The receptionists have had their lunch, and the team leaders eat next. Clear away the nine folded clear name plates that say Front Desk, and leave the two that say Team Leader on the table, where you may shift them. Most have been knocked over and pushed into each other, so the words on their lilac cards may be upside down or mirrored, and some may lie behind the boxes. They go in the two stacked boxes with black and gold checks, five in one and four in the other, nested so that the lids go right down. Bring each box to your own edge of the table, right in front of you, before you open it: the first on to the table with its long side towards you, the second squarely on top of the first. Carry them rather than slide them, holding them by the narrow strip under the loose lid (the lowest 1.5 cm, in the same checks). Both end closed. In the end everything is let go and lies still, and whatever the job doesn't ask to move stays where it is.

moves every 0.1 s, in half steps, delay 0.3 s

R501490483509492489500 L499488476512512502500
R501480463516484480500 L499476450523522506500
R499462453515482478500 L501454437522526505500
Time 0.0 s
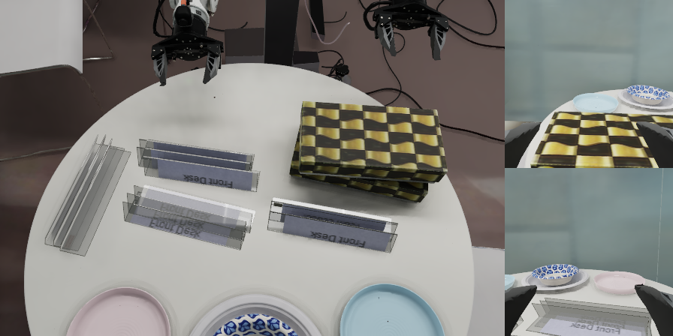C560 R466657384502494400400504498072e477645527 L580652396495508400400496505072e569637538

R498464455516482477500 L501458437520528503500
R498464455516482477500 L503460438522526505500
R498464455515482478500 L504462440523524503500
R498464460515484481500 L500458452523520500500
R496464466517486485500 L500460462525514497500
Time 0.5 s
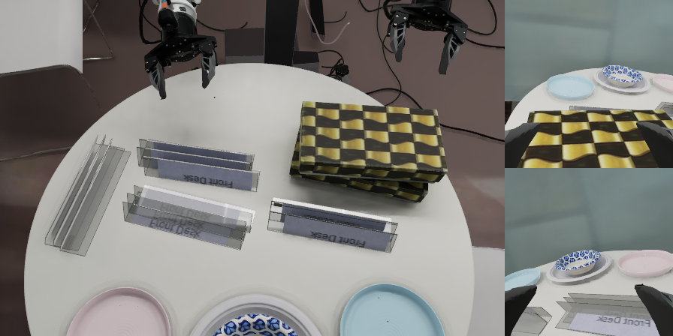C560 R467653375517509402404525486072e471650519 L578647385473528408404487524072e586644522

R496462479521488493500 L495464478522508495500
R496456489520490501500 L493466487517504495500e627418466
R497456500518492507500 L491478505522502489500e630392475
R497458508517494511500 L488474511522500485500
R497462513516496515500e382480481 L484466520523498480500
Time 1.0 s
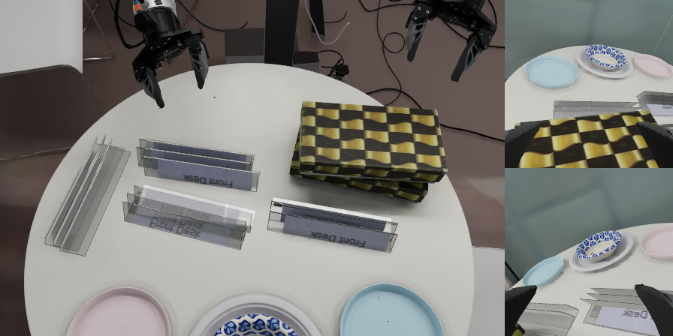C560 R468647368532524409411541480072e463655503 L578638375462547420408480533072e608641498

R500466516515496517500e337456493 L483462525523496480500e567396448
R504476524519494521500e327434483 L480460528525494479500e563370443
R506474528523494523500e345422464 L480458528525492479500
R505468529524494524500e369414447 L484456530526492477500
R503462528523492526500e398416432 L485456529524492476500e494446408
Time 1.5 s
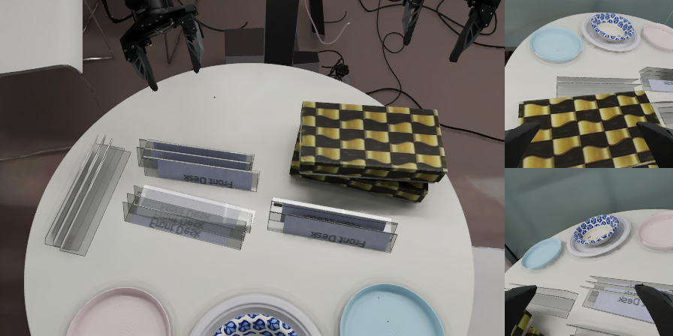C560 R467638371533541415408536482072e442650495 L574631380471567432405485526072e631616488

R500458528524492527500 L483456525522494479500e484464408
R502456527524494527500 L483460522519496482500
R500456526523494526500e410338433 L489476507510498490500
R495460522520496523500e436348449 L504492498
R490474513513500518500 L504500498
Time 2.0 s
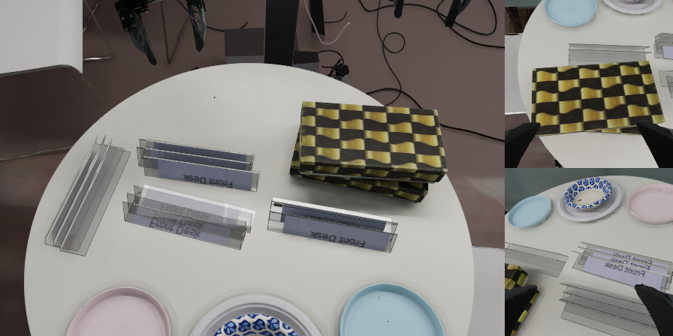C560 R468631379526566430404521484072e413629481 L570621388489585449401497517072e635596469

R497478510510498513500 Le505480509
R498482512511498512500e498460468 Le506474512
R499480507510498510500e498458470 L503500500
R495484506508498509500
R498490503505500504500
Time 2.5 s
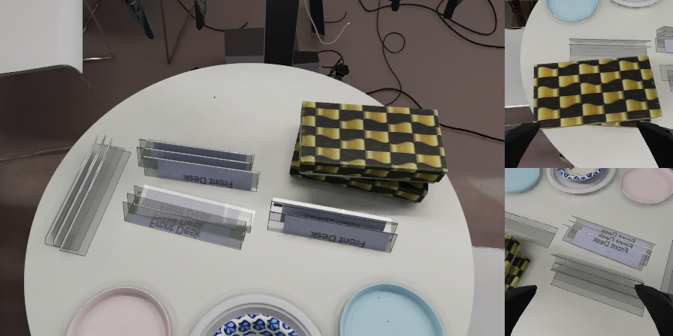C560 R468624384516580442402508483072e402604469 L569619388492587451401500516072e635588466

R500490503505500504500
R501490506508498506500e495452491 Le506474512
R495486506507500508500 Le504472514
R495488506505500507500 L506500499
R496494502
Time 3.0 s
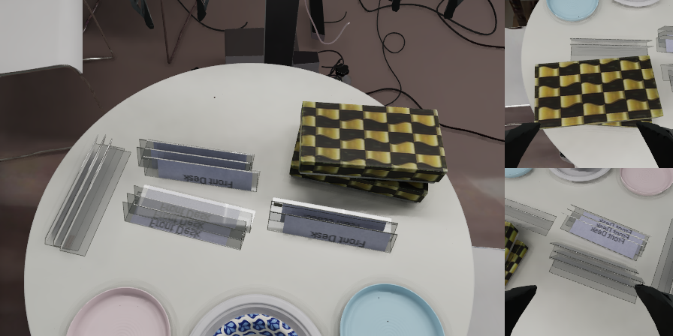C560 R468621386513585448402503481072e402597464 L569619388492587451401500516072e635586466

R496498499
hold
hold
hold
hold
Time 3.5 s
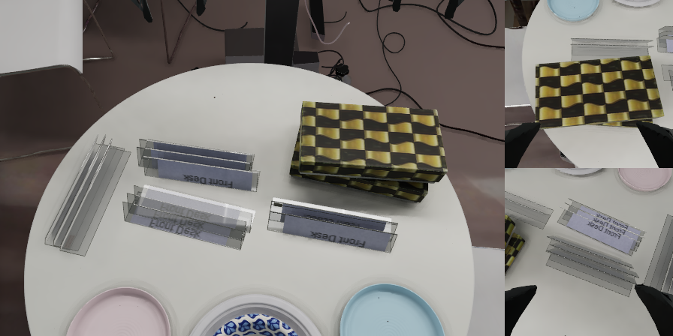C560 R468619387510586451402500481072e401590463 L569619388492587451401500516072e635583467

hold
hold
R518520494495490496493 L513520490495508503493
R535538485491480493493 L523538480488514506493
R543552488490474490489 L531554484489516507489
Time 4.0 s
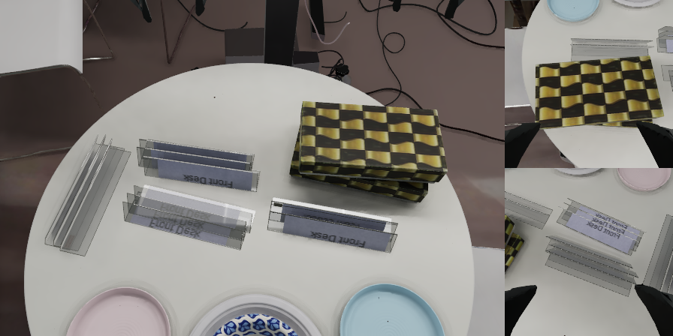C560 R468619387510586451402500481072e401590463 L570619388492587451401500516072e636583469

R544552489490474490493e493508525 L528554484489518507492
R543552491492476491489e495506519 L534554483491516508489
R544554489492476491492 L534556483491516508493
R543554488490476490489 L533556481491514508490
R541554487490476490493 L532556482491514508493
